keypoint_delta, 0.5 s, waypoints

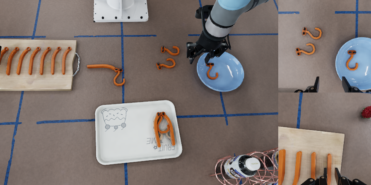R -525 761 463, 0 100 0, -99 0 -12, 23. L 263 685 454, 0 100 0, 100 0 6, 56. Camera 814, 5 91 42, 100 -6 0

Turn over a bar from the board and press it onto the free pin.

R502507490505499501496500500 L500500500496500500504500500
